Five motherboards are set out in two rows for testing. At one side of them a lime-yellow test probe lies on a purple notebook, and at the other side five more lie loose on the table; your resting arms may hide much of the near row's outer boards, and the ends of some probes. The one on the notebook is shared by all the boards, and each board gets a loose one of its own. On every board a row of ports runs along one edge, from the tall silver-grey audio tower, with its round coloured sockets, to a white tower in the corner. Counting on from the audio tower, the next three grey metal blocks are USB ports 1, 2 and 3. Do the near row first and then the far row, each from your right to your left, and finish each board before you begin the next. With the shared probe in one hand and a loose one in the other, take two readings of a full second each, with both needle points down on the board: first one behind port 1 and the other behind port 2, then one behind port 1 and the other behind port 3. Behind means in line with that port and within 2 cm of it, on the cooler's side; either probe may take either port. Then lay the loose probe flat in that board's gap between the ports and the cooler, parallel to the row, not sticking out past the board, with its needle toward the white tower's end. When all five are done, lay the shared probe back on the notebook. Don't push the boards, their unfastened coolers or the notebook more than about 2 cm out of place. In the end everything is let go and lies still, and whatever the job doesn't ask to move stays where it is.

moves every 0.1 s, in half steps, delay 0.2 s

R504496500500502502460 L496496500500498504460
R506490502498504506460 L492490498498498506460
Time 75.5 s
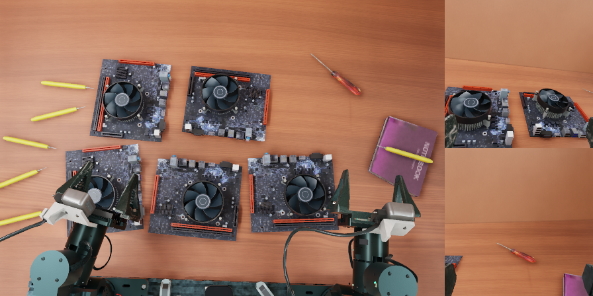C577 R567667277510504599599496491091 L446666275531505595594483470092

R514494505495508514464 L480494499495494516464
R522498509489514523483 L470490499495492524481
R531490511490520533492 L462486500494494534491
R539482512490526537500 L460488500490496543500
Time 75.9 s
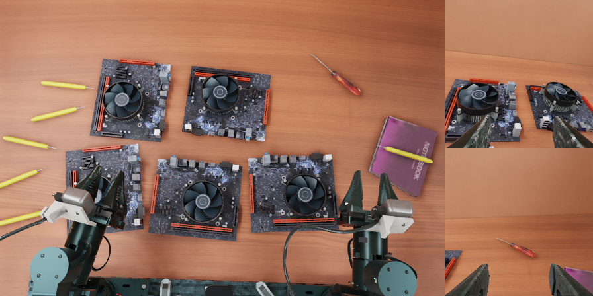C577 R568670278510509599599498490039 L444669275527511596596485475039

R543484514490528541500 L460492500488498547500
R547486516490530543500 L462490500486502549500
R549488516488530545500 L458492500484504549500
R545488516490530545500 L454492502484506549500
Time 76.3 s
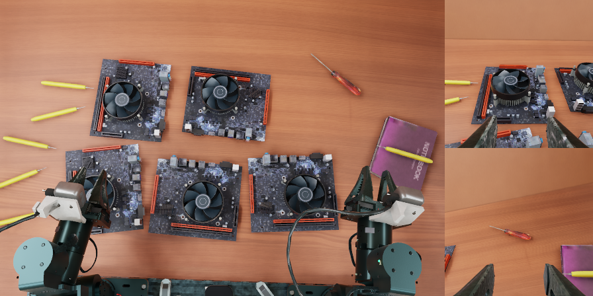C577 R572673279518523596597512479035 L435671275516526595599501483034

R543486518490530543500 L454492502482510549500
R541486518492530542500 L454492504480512547500
R545486520490530543500 L452492506480516547500
R545486520492530542500 L448494507478516547500
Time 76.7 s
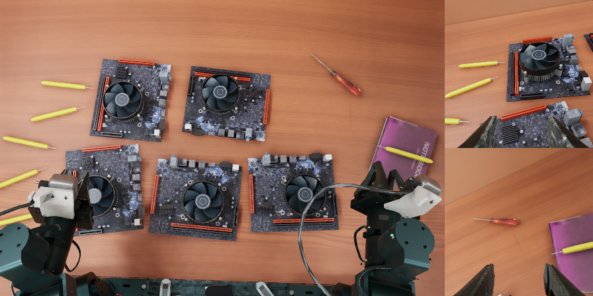C577 R577677281524540588589527463035 L426674275506544590597519484034

R541486524492530540500 L444496507476518545500
R535488526492528540500 L440496507474520543500
R535488526492528540500 L434498509474522539500
R537488526492528540500 L432500509472524539500
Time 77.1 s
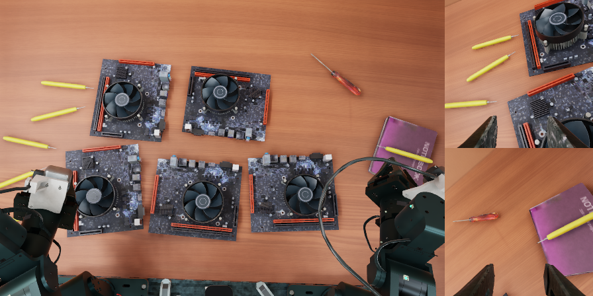C577 R584680282528557577575538445035 L417677275500560580591533475034

R537486528494526540500 L428502510472526535500
R537488528494526540500 L424502508470528534500
R536488530494526538500 L418504508469530530500
R536490532494526538500 L416506508469532528500
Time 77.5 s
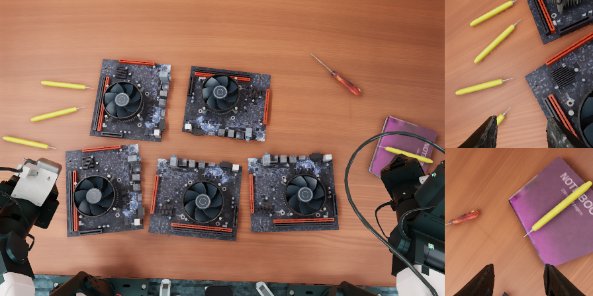C577 R589684283525573564557543430035 L407681275498575566583538459034

R536492532492528538500 L412510508469536524500
R538494530492528538500 L408510509469538520500
R540494532492528538500 L408516505471542513500
R540496532492528536500 L410518502474544507500
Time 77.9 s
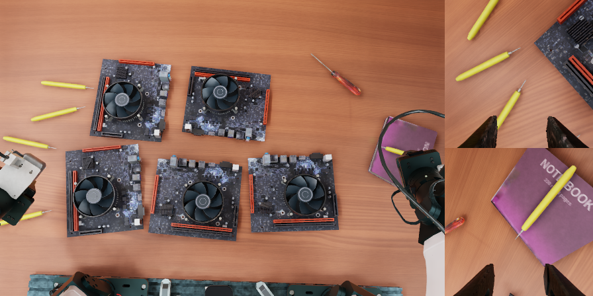C577 R593687285516584552537544418035 L395685276501588547574531440034

R538496532490528537500 L412522502478544501500
R538498532490528537500 L412524506482544499500
R542500534490528537500 L426528508488538497500
R542502532490530537500 L440530507492532494500
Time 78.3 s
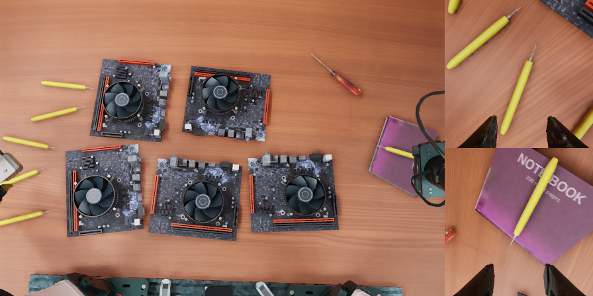C577 R598689287504592539516538409035 L382690276511595530561517423034

R537502528490530537500 L462526506496522494500
R535502526490530535500 L474522507500514496500
R535506528488528535500 L486510507502506498500
R533510528489526531500 L488500507
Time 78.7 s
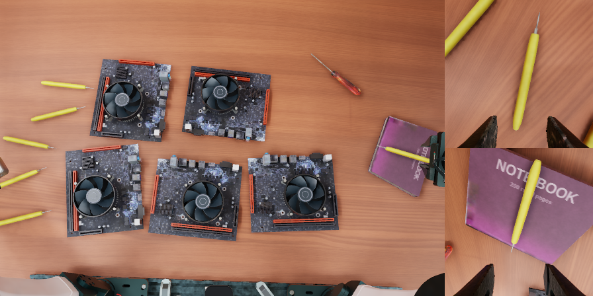C577 R602691289490595528496528404035 L374697277520596521550509414034

R527508527495520522500 L488494507
R519508521497516516500 L488494507
R517506519499512512500 L490496504
R517510517498512510500 L490496504
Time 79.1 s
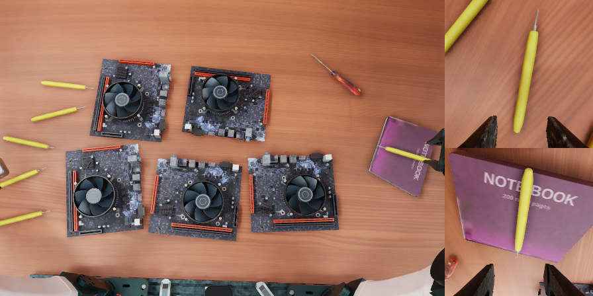C577 R606693291477595522482518403035 L374698277520596520548508413034

R517512513496510510500 L492498504
R515512513496510508500 L498498504
R513514513498508506500 L500500504
R511512511500506506500 L502498504
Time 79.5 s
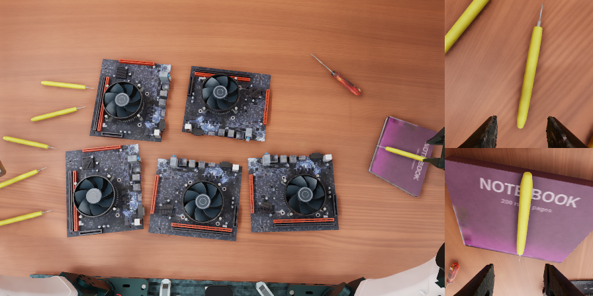C577 R607696292473594519478514403035 L372697277520596521548509413034

R511506511500506504500
R513500511502506502500
R511496511
R510496509
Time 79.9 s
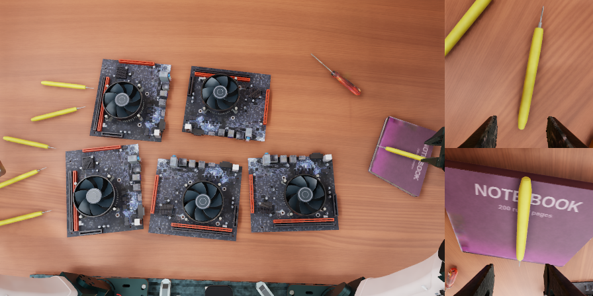C577 R607698292471594518477512403035 L372697277520596521548509413034

R510496509
R510496509
R508498508
R504500506
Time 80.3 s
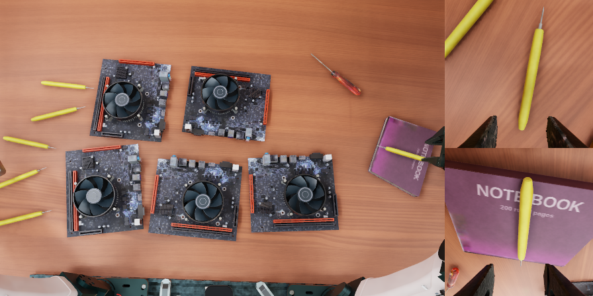C577 R607697293471594519476512404035 L372697277521595521548509413034

R502502502
hold
hold
hold
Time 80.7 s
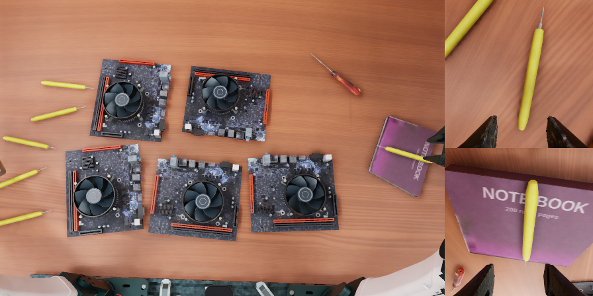C577 R608697293471594520475512404035 L372697277521595521548509413034

R498506500498500502500 L506506504498504500500
R496514496 L512512507498506498500
R492530492492500506500 L516530507494506494500
R485544489488500509500 L520546507490508491500
R485554489489500511500 L520554505489508489500
R485550489490500508500 L514548505492506492500
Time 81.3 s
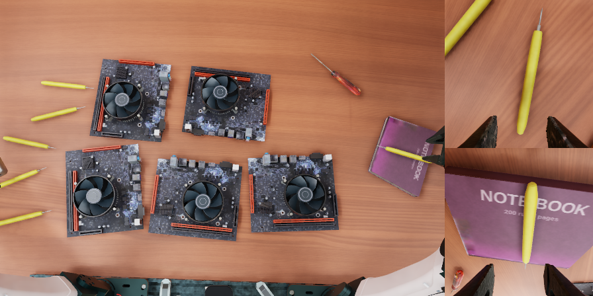C577 R608699293469593519474511404035 L373699278523595520547507412034

R488540491492500506500 L506534506496504496500
R488536491492500506500 L502528506
R488534491492500504500 L502526506498504500500
R490532493494500504500 L502524504
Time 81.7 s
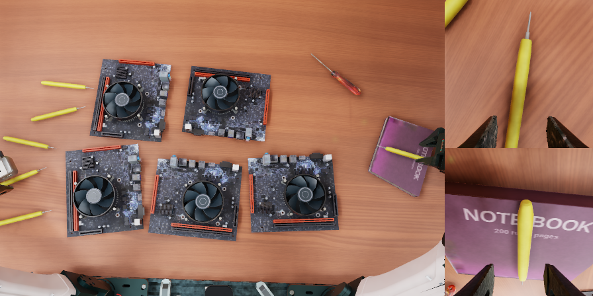C577 R608705293466593515473506404035 L376706278529594515546500411034

R490528493 L504524504496504498500
R490528491496500504500 L502522504
R490524491 L494520502498502502500
R489522489494500504500 L488514501500500504500
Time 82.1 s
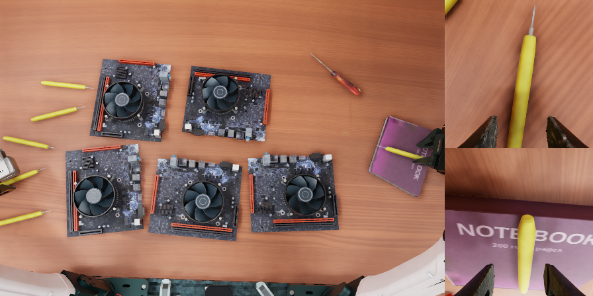C577 R608708294466593515473505404035 L376709278530594514546498411034

R487520487494500504500 L490510500
R489516489 L494508500
R489514489 L496508500
R489512489 L496508500
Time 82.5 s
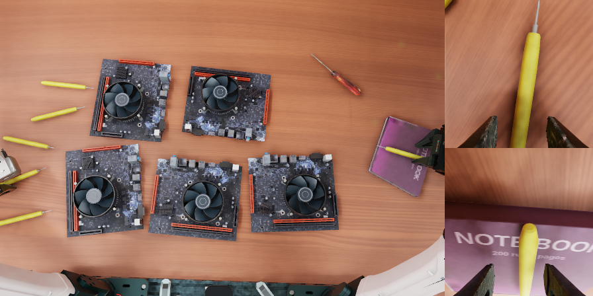C577 R608709294465593514473505404035 L375711278530594514546499411034

R489512489 L496508500
R492512490 L496508500
R494508492 L498506498
R496504496 L498504498
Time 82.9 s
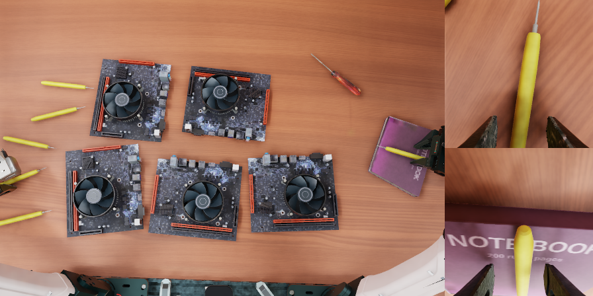C577 R607710293465593513473503404035 L375711278530594514546499411034

hold
hold
hold
hold
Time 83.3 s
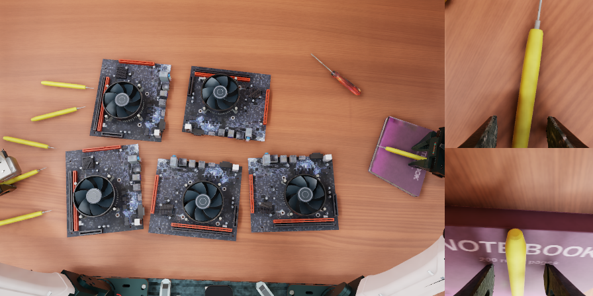C577 R607711292464592513473503404035 L375711279529595514545499411034

hold
R500500500500500498466 L500500500500500500466
R500500500500498498466 L502500500500500500466
R500500496498500500489 L502500500500500500489
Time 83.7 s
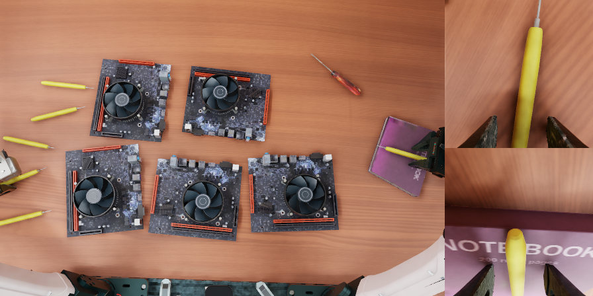C577 R607711292464592513472503404023 L375711278529595514545499411023

R502500496500500500491 L502500500500500498491
R502500498500500498491 L502500498500498498491
R500500498500498500491 L502500500500498498491
hold
